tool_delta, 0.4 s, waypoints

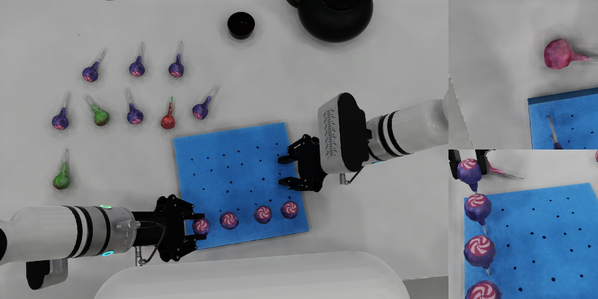R 102 750 222, -59 81 1, 1 -1 100, 31. L -40 694 120, 63 76 16, -9 -13 99, 23. Camera 774, 0 94 33, 100 0 0

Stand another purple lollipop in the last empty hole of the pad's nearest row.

R496498501501499500499 L501500501500500500490
